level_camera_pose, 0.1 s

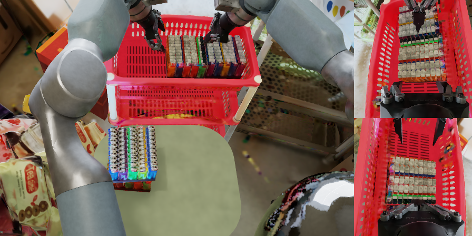R 179 832 753, -30 92 24, -7 -28 96, 0. L 50 827 743, 41 88 25, 6 24 -97, 70. Camera 1500, 9 86 49, 99 -11 0
R545708438470592524493472596000 L512707436541588525506524403070

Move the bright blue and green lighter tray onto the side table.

L512706436541588525506524403070
